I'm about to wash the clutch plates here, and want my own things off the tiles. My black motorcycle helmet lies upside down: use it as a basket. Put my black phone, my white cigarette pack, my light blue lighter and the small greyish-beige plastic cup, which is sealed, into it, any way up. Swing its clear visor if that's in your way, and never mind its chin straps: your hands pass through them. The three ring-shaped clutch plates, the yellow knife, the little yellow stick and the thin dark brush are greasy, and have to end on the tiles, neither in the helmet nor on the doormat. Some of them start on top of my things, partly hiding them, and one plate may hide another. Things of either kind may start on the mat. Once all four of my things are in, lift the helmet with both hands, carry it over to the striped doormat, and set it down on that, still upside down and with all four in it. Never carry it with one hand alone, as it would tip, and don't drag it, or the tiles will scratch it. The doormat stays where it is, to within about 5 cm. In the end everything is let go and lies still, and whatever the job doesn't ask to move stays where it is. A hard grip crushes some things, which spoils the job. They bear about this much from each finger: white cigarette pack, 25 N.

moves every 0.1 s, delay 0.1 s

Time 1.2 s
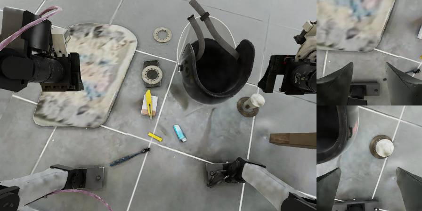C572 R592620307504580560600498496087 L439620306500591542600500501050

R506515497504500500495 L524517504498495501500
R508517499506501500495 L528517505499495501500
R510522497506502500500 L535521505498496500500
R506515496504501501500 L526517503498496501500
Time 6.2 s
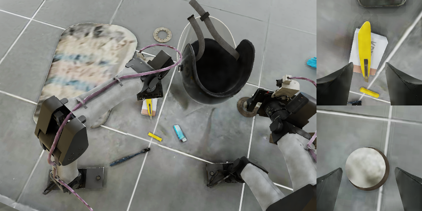C572 R606663309515560578598501481083 L493667315499596528599498513050

R499515503 L492521494498500503500
R498515502 L492520493497500504500
R498513502 L491519493497500504500
R498512502 L492517494497500503500
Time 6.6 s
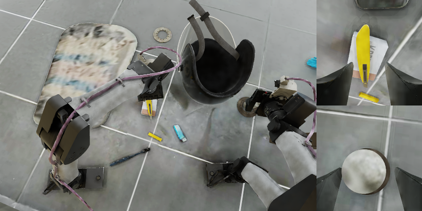C572 R607666310515560579598501481083 L493670315498596528599498513050

R497512502 L492517494498500503500
R497512502 L491518494498500503500
R497510501 L491516493497500504500
R497508500 L490513493497500504500
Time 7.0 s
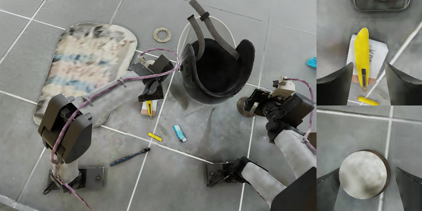C572 R607668311514560578598502481083 L493673315499596529599497513050

R497506500 L491510493497500503500
R497505500 L491508494498500503500
R497505500 L491508494498500503500
R498504500 L491508494498500503500
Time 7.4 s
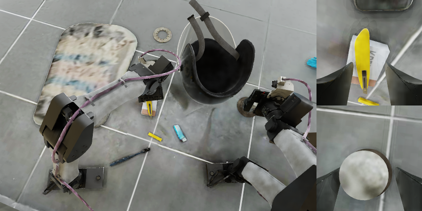C572 R606669311514561578598502481083 L493674314498596528599498513050

R499503500 L493506495
L495503498
L497501500
L497500500
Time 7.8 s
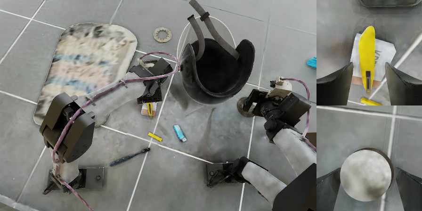C572 R606670311514562577598502481083 L492675313497596526599500513050

L498500500
L498499500
L498499501
L499499501
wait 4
R500500500500500500460
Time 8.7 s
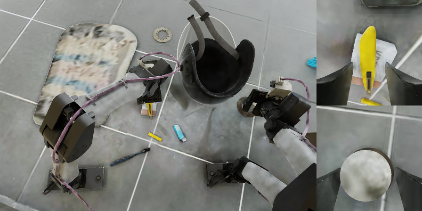C572 R606670311514562577598502481083 L492676313496596526599500513050

R500500500500500500460
R500500500500500500460
R500500500500500500460
R500500500500500500460
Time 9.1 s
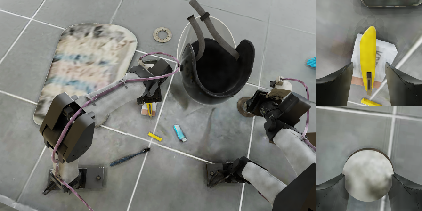C572 R606670311514562577598502481051 L491676313496596526599501513050

R500500500500500500460
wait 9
L500501501
hold
L500502500500500500460
L500502500500500500460
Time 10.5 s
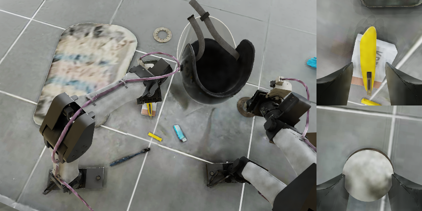C572 R606670311514562577598502481051 L491675313496596527599501513033

L500503500500500500467
L500505499499500500479
L501504499499500500479
L501504499499500500479
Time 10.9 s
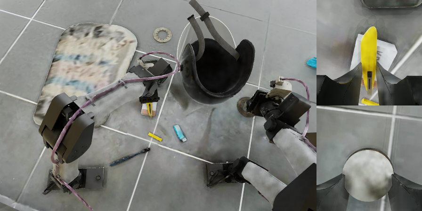C572 R606670311514562577598502481051 L491675313496596527599501513021

L501504499
L500506500
L500507500
L501508500
L500500500500500500490
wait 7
R500493500 L500498500
R500486500 L500495500
R498471500499500499490 L500492500
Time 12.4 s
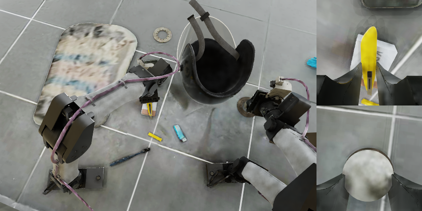C572 R605670310514563577598502481051 L491675313496596527599500513021

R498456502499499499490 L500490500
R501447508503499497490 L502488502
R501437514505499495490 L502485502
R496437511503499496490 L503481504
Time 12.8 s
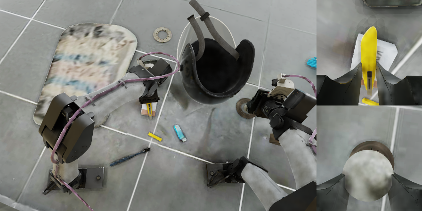C572 R602663306511570570598503482037 L491675313495596526599502513021

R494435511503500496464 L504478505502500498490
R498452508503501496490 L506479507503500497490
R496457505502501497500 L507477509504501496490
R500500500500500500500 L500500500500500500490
